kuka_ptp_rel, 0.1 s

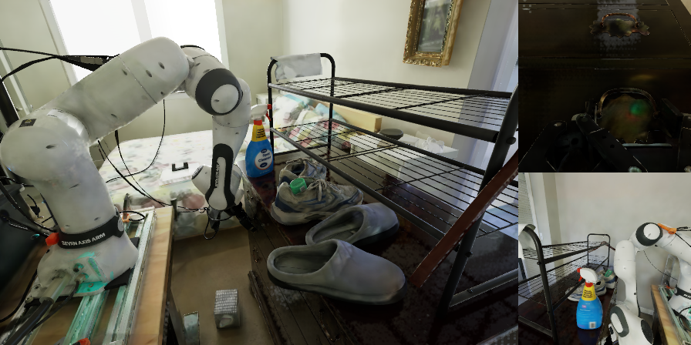R joints 10 63 25 -117 -134 137 146, 418 320 -231, 52 4 -85, -8 100 0, 69. Camera 279 -564 427, 19 89 -42, 97 -24 -7

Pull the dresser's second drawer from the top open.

PTP_REL {A1 -0.86, A2 -0.07, A3 0.89, A4 -1.45, A5 0.99, A6 0.34, A7 -0.79}
GRIP(30.3)
